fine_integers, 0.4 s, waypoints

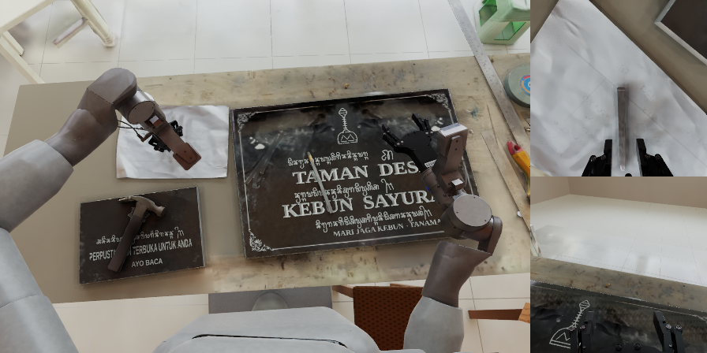R 464 -347 130, 93 24 -28, 26 -97 2, 70. L 490 229 30, 0 0 -100, -65 76 0, 28. Camera 156 -17 855, 26 0 -96, -6 -100 -2
46408,-34656,13040,-23832,-3288,-17983,7019,49041,22923,3029,10898,-29453,30,2803

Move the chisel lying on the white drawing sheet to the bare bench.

46408,-34656,13040,-23832,-3288,-17983,7020,49198,22731,1138,10776,-29496,52,2712
